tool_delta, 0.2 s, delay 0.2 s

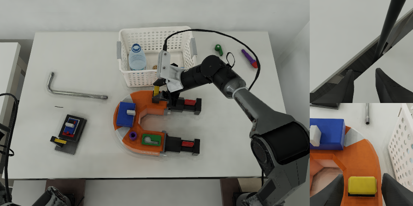R 16 723 343, -68 73 7, 11 0 99, 43. L -474 678 152, -52 74 42, 64 0 77, 25. Camera 856, 1 92 39, 100 -1 0

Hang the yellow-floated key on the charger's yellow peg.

R501500499500500499469 L500500500500500500501
